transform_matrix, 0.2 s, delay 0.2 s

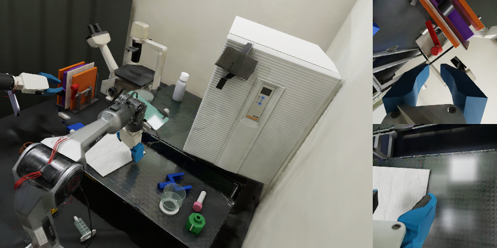R 396 -210 200, 52 19 -83, -8 -96 -27, 65. L 509 229 203, 94 -15 -29, 30 74 60, 18. Camera -253 -536 786, 83 21 -51, 40 -87 29
right matrix: 0.852 -0.079 0.518 0.396 -0.204 -0.960 0.190 -0.210 0.483 -0.268 -0.834 0.200; gripper: 0.065
left matrix: -0.124 0.303 0.945 0.509 0.659 0.737 -0.150 0.229 -0.742 0.604 -0.292 0.203; gripper: 0.018

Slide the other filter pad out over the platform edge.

right matrix: 0.848 -0.085 0.524 0.400 -0.207 -0.962 0.178 -0.214 0.489 -0.259 -0.833 0.195
left matrix: 0.395 0.316 0.863 0.427 0.841 0.253 -0.478 0.141 -0.369 0.915 -0.166 0.188; gripper: 0.019
